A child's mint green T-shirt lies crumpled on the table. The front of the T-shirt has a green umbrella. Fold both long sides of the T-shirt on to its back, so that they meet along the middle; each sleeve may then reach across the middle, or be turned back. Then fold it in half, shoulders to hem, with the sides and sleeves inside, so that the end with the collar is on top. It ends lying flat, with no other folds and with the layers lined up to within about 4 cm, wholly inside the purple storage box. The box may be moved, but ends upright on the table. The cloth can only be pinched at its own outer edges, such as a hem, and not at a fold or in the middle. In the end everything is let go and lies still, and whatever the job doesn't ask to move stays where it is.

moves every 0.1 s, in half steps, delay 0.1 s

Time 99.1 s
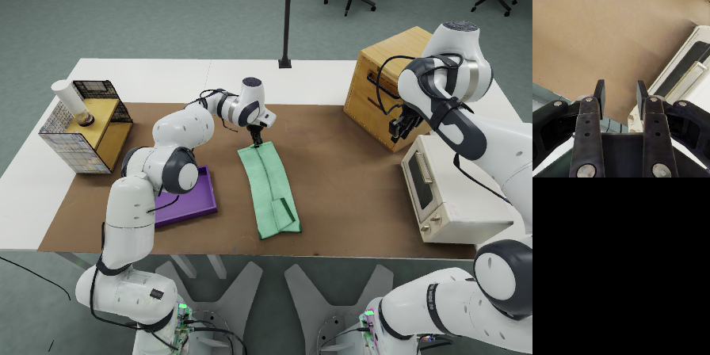C556 R604672399500600500587500549034e612617280 L488752462500600501530501405012e429656361

L498504492
L500504494
L500504494
L500504496
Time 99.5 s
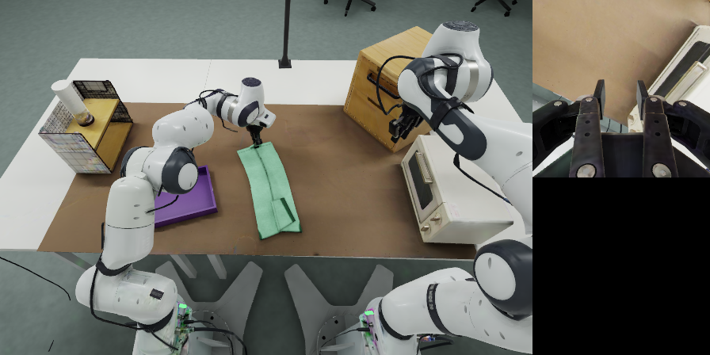C556 R604672399500600500587500549034e612617280 L488752462500600500530500405012e429656360

L500504496
L500504496
L500504496
L500504496
L500504496
L500504496
L500504496
L500504496
L500504496
L500504496
L500504496
L500504496
L501458488500502498490
L503414480
L504372474502500494490
L506336470502500492490
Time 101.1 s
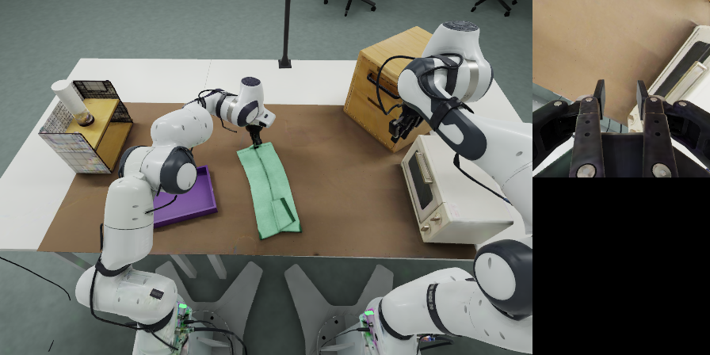C556 R604672399500600500587500549034e612617280 L488748460501600500531499405012e428652358

L506322464501494490490
L503322458501490490490
L505330454501480490490
L507336449501474490490
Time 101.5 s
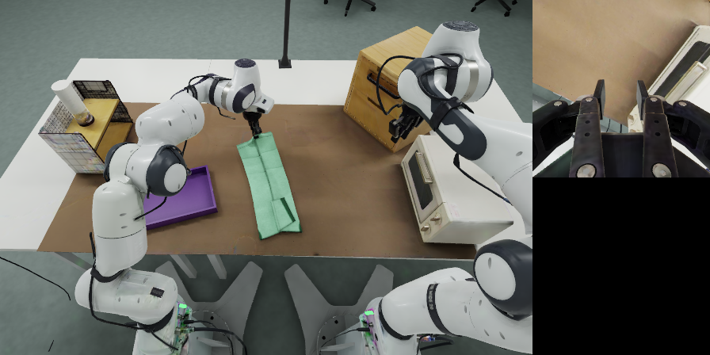C556 R604672399500600500587500549034e612617280 L488724454506600500536498407012e425641350

L509340445501468490490
L509340443501466490490
L509338443501466490490
L509338445501466490490
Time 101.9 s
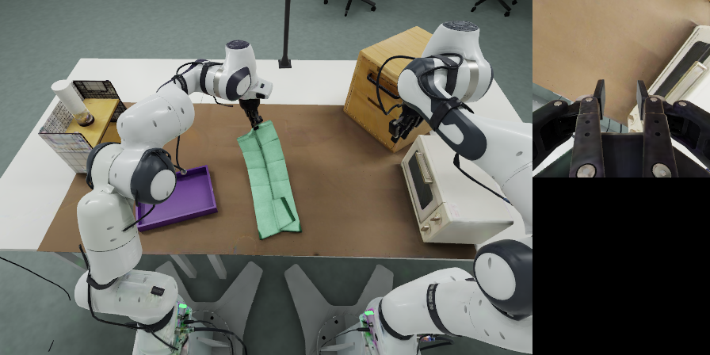C556 R604672399500600500587500549034e612617280 L489703446511599501551495414012e423632341

L509342447501464490490
L509346447499462488490
L511358451497460486490
L509368453497458484490
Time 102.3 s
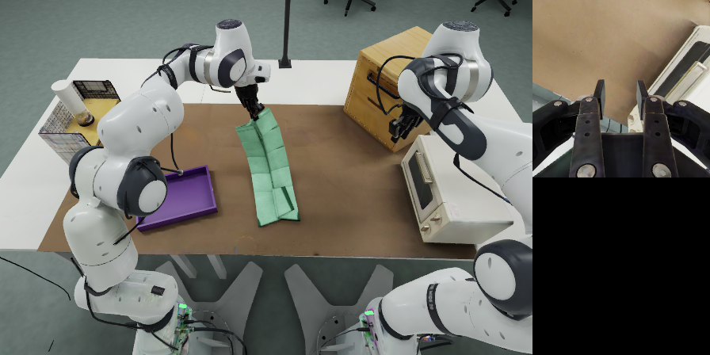C556 R604672399500600500587500549034e612617280 L490684438516599502566491425012e422626331

L510380459497456482490
L510390461495452480490
L510394459495452480490
L508396459495450480490
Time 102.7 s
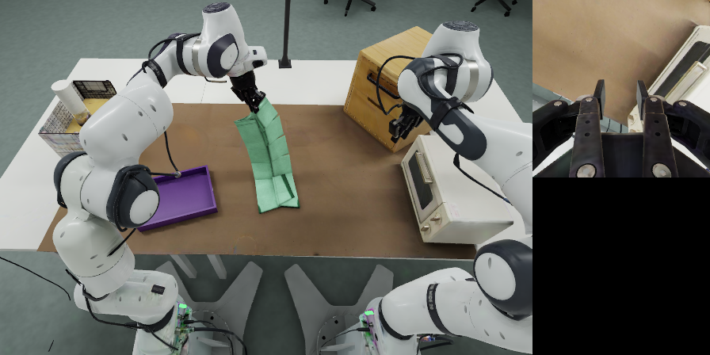C556 R604672399500600500587500549034e612617280 L491671433523597503579483441012e421622324

L508400461495450482490
L506406462493450482490
L506418468491450485490
L506430472491452485490
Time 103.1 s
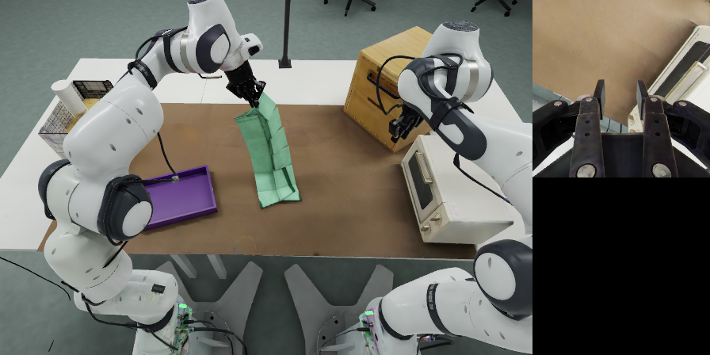C556 R604672399500600500587500549034e612617280 L492661427530595506590474464012e419619317

L507444478489452487490
L507454482487450487490
L507458488487450489490
L509458489487450489490
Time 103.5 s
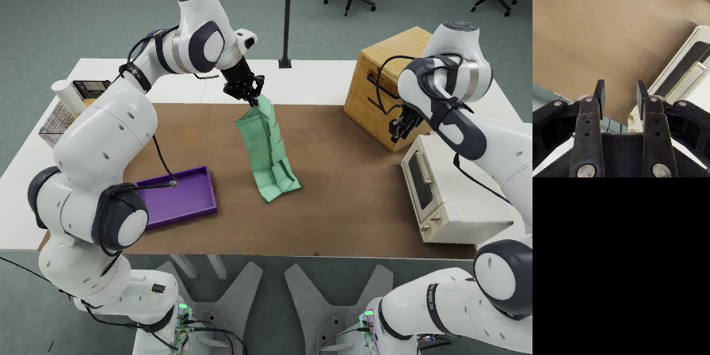C556 R604672399500600500587500549034e612617280 L491656423534594506594467491012e419617312

L499460490489454491490
L491462489492458493490
L465468482494466498490
L443474477496474504490
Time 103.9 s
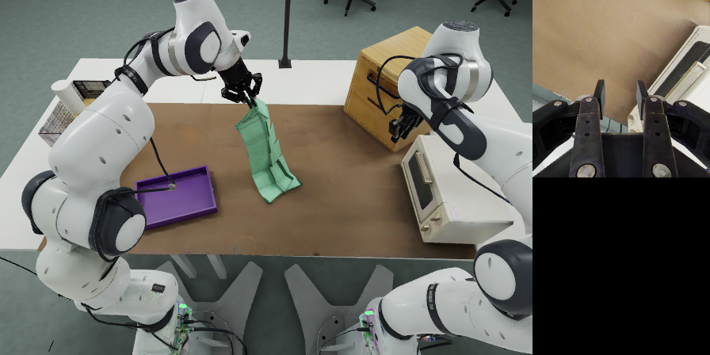C556 R604672399500600500587500549034e612617280 L489656421534594506592465518012e418617308

L453474481498484504490
L444478475500492508490
L438482474501498512490
L426486472501500516490
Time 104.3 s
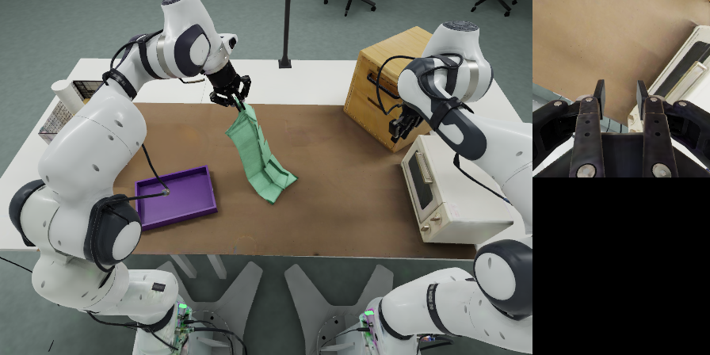C556 R604672399500600500587500549034e612617280 L480657418531595506591469526012e417616304

L416490473501502518490
L410492473503504520490
L408494476503506522490
L410500475505508522490
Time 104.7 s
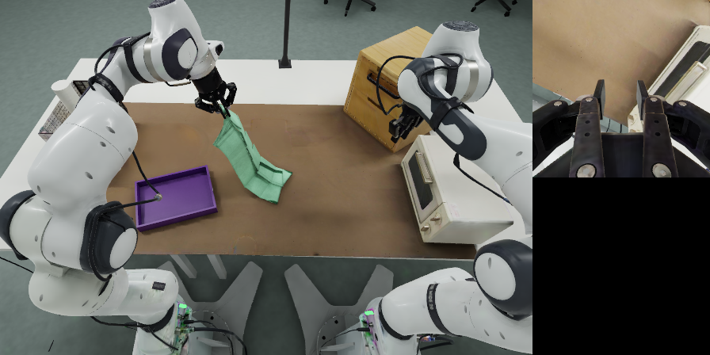C556 R604672399500600500587500549034e612617280 L466661413524597502593477529012e416615298

L412504475505508520490
L412508475505508520490
L414512477503508520490
L416516477503508520490
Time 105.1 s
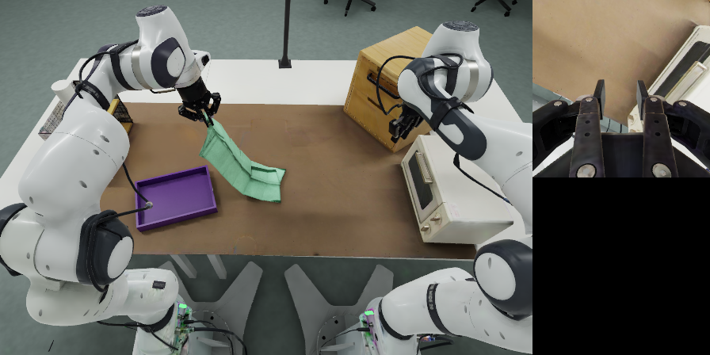C556 R604672399500600500587500549034e612617280 L453666409517599500594484529012e416615293

L419516479505508518490
L443502487507508514490
L443502491507506514490
L438504494509508515490
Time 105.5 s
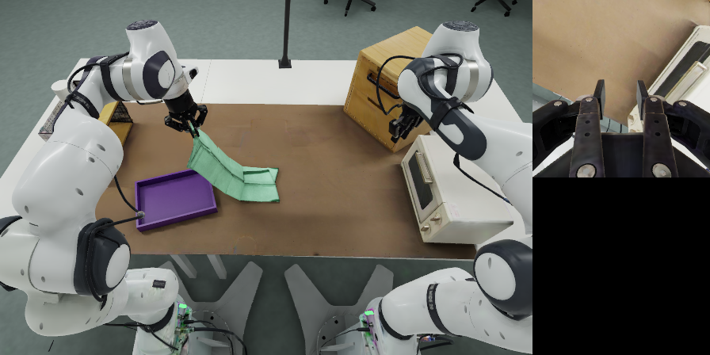C556 R604672399500600500587500549034e612617280 L442673404512599497595490529012e415615288

L428512494509508517490
L446500503511508515490
L446504505511508513490
L442510506511508513490
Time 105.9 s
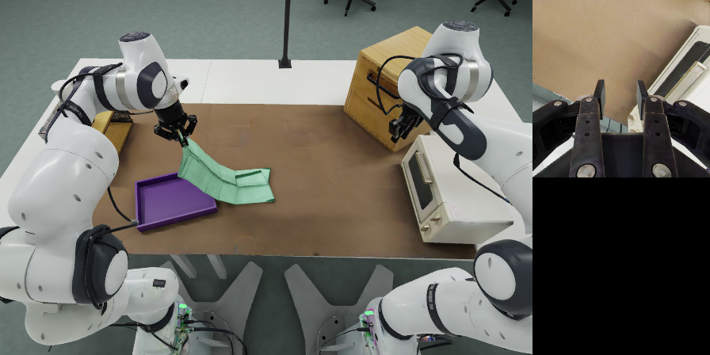C556 R604672399500600500587500549034e612617280 L433679400507600495595494530012e415615284

L434518504511508515490
L430526502513508513490
L432530502513508511490
L432532502513508511490
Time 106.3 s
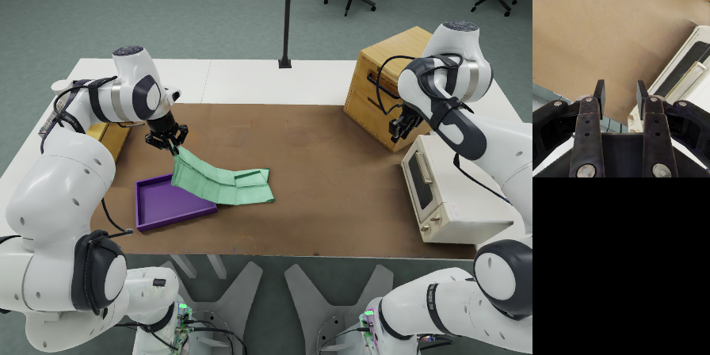C556 R604672399500600500587500549034e612617280 L424686398505600494595497530012e415615281

L434534502513510511490
L436536504513510509490
L438538504513510509490
L440540506513510509490
